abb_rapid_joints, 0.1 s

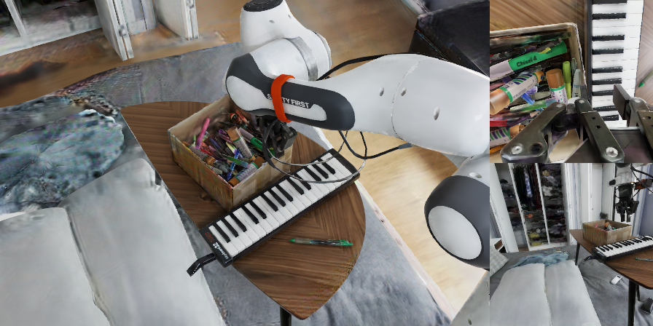R joints 14 1 -12 -109 -2 105 -88, 539 17 154, -13 -4 -99, -99 -4 13, 33. Camera -15 459 973, 52 -35 -78, -55 -84 1
MoveAbsJ [14.0,1.5,-11.6,-108.8,-1.8,105.1,-88.3], vmax, fine, tool0;
g_MoveTo 33.2;

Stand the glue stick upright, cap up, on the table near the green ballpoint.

MoveAbsJ [14.0,10.2,-11.1,-98.2,-1.7,100.8,-91.9], vmax, fine, tool0;
